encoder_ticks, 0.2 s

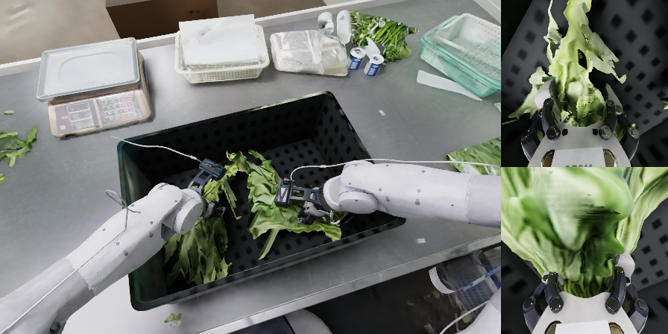R joints -131 54 107 -113 18 -13 24, 414 -179 35, 23 37 -90, 85 -53 0, 78. L joints -5 -61 20 -88 -10 9 -46, 506 56 34, 29 -30 -91, -71 -70 0, 79. Camera 201 31 798, 45 -14 -88, -30 -95 0
563,2664,3271,764,2254,1896,2321,78,1992,1352,2270,1043,1931,2149,1525,79

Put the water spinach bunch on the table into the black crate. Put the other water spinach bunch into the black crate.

562,2666,3274,767,2255,1895,2322,80,1992,1352,2270,1043,1931,2149,1525,80
